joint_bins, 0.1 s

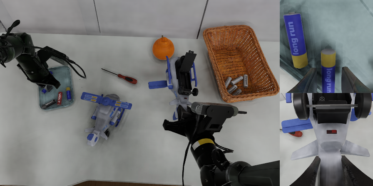R joints 50 105 -23 37 -54 14, 317 -102 132, 85 29 -44, 15 -93 -33, 16. L joints 7 132 -90 -1 52 34, 425 360 22, -2 0 -100, -42 -91 1, 25. Camera 16 0 761, 48 4 -88, 7 -100 0

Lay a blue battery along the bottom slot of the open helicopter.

133 130 132 123 130 117 1 128 128 128 128 128 128 64
